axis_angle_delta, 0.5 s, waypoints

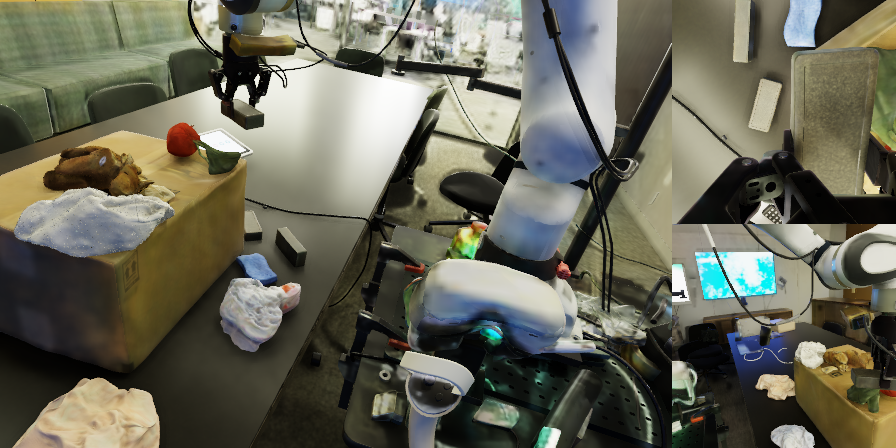R 616 -189 386, -4 -2 -100, 58 82 -4, 50. Camera 177 666 688, 17 -84 -51, -94 -29 16

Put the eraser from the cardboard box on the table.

position: -5.4 -8.3 -3.1; rotation: 0.51 -0.63 0.59 2.9; gripper: 1.0
